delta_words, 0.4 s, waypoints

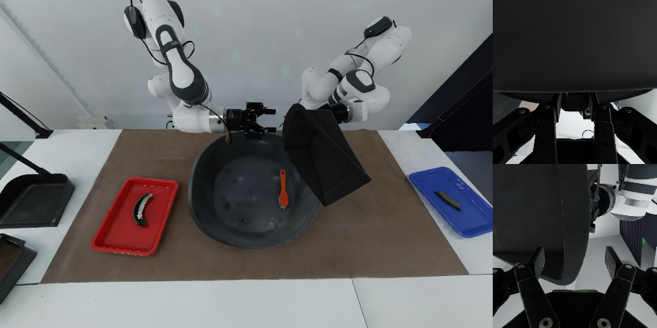R 108 411 480, 100 -6 -6, 5 -20 98, 74. L 208 437 482, -93 12 -36, -6 -98 -16, 35. Camera 803, 2 81 58, 100 -3 0

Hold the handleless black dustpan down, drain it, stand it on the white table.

R right 55 up 1 near 6 tipnear 1 ccw 1 open 1 L right 0 tipaway 0 close 35
